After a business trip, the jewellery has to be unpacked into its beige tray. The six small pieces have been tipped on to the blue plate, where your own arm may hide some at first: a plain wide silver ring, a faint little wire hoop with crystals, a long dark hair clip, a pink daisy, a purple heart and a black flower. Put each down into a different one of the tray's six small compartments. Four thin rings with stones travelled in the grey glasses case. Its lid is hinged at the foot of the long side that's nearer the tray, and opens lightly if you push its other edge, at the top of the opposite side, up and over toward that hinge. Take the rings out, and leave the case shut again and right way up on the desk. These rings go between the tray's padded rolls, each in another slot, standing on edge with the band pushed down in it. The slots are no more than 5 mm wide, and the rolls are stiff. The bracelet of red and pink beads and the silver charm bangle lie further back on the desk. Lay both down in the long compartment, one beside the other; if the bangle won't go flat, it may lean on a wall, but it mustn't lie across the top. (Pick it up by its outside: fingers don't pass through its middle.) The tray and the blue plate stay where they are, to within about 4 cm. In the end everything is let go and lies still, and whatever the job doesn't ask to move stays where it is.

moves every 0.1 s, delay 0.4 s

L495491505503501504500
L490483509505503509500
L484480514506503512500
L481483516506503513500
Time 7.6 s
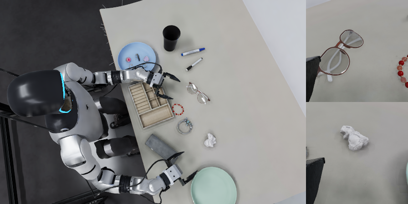C575 R538707241583520551554486417084e453696224 L526710320592511462461516409083e437705332

L479482517505504512500
L479482518505504512500
L470482526507505517500
L461481534510506521500
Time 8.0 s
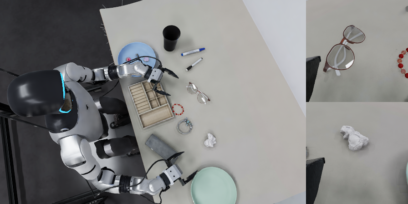C575 R538707241583520551554486417084e453696224 L522706323589523461457518412083e437703337

L455483540511507524500
L453486539510508525500
L452490541509508525500
L451493541509508525500
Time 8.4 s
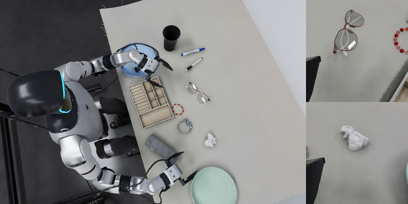C575 R538707241583520551554486417084e453696224 L514699331581542459448520417083e436697347

L452496542509509524500
L452497543509509523500
L459500538508508520500e483465507
L466502533507506517500e486467503
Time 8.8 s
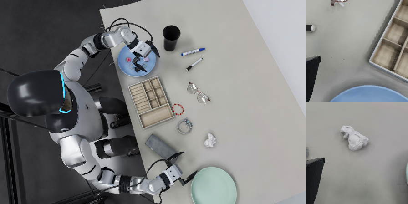C575 R538707241583520551554486417084e453696224 L495694348556573461432513428083e430679361

L478503521503504511500
L485505513501502507500
L493502508
L498497507
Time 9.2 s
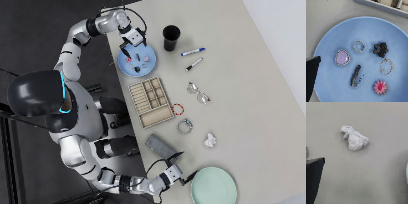C575 R538707241583520551554486417084e453696224 L480694361531589467422504438083e424667365

L500495505499497498500
L501494505499497498500
L501494505499497498500
L501494505500496498500
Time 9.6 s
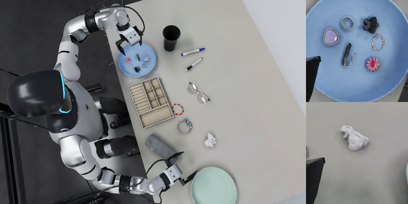C575 R538707241583520551554486417084e453696224 L476697363522592467419498441083e423663365

L501495503
L501496502
L501498501
hold
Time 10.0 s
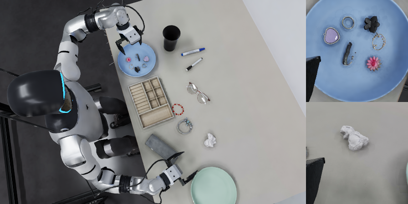C575 R538707241583520551554486417084e453696224 L476696364523592467420498440083e423663365

hold
hold
hold
L507501497504507500460
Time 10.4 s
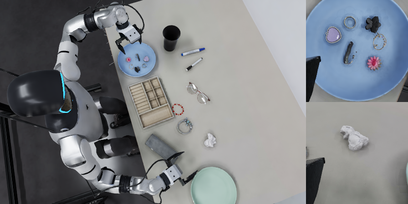C575 R538707241583520551554486417084e453696224 L476695364524591467421499439083e423662365

L514502494509515500460
L521518492517527502472
L523534492522535505491
L521544493524540507500
L517546497525542508500
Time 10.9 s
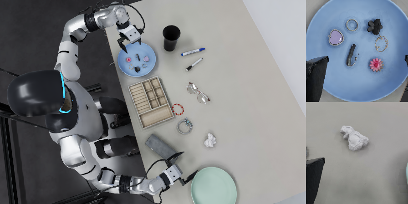C575 R538707241583520551554486417084e453696224 L479694363525592468416504445049e426663365

L509542500521537508500e526505490
L506535502517532507500e521501491
L500525503511521506500
L499519501507514505500
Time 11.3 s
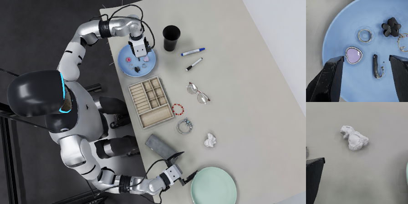C575 R538707241583520551554486417084e453696224 L487707359509598484401507489040e436666362

L500508501504507502500
L501503500502504501500
hold
hold
